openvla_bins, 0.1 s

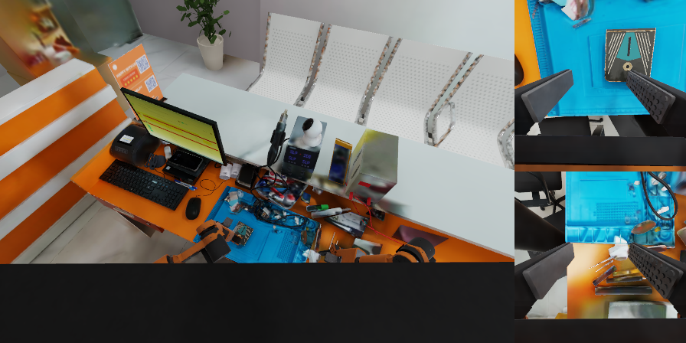R 213 329 787, -39 36 85, 42 -75 51, 73. L -119 250 906, 6 31 95, 87 45 -20, 72. Base. Camera 939, 0 -56 -83

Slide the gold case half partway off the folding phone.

128 129 128 128 128 128 255 126 131 132 127 127 128 254 128 128 128
